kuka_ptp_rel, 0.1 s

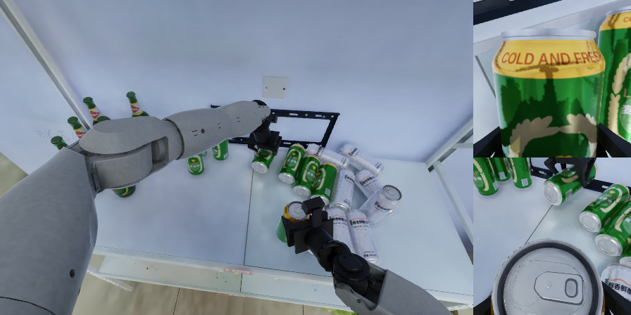R joints -2 -46 47 127 -48 -27 -34, 436 -53 169, 77 39 -51, 45 -89 -1, 66. L joints 69 21 -93 -54 118 54 -22, 730 33 77, 9 -27 -96, -26 -94 24, 67. Torso joints -37. Base. Head 8 52. Camera 149 68 767, 61 9 -79, 15 -99 0

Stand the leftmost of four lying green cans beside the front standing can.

R: GRIP(25.4)
L: PTP_REL {A1 -0.05, A2 0.00, A3 -0.01, A4 -0.04, A5 0.00, A6 0.00, A7 0.00}
L: GRIP(25.8)
